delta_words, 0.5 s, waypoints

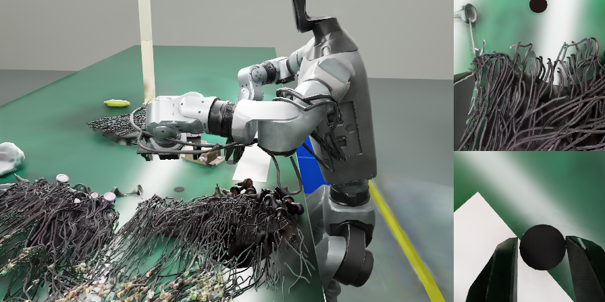R 14 429 1010, -29 93 -24, -64 0 77, 25. L -106 316 753, -2 69 72, 100 -1 3, 82. Camera 468, 0 37 93, 100 0 0

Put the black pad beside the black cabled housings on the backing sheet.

R right 101 up 7 away 173 tipnear 2 cw 4 tipleft 2 close 6 L right 0 tipaway 0
